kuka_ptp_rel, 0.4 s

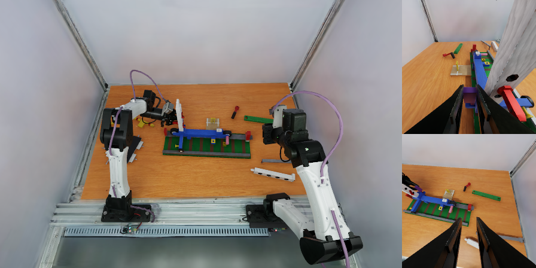R joints 8 50 62 -52 -1 0, 263 -267 278, 75 12 -65, 14 -99 -1, 24. L joints -7 132 95 -43 75 81, 427 90 105, -7 -97 -25, -100 8 -1, 21. Camera -173 -9 944, 52 0 -85, 0 -100 0

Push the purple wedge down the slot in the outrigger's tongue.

R: GRIP(24.2)
L: PTP_REL {A1 -0.03, A2 -0.22, A3 -1.71, A4 2.79, A5 -0.14, A6 -1.63}
L: GRIP(9.4)
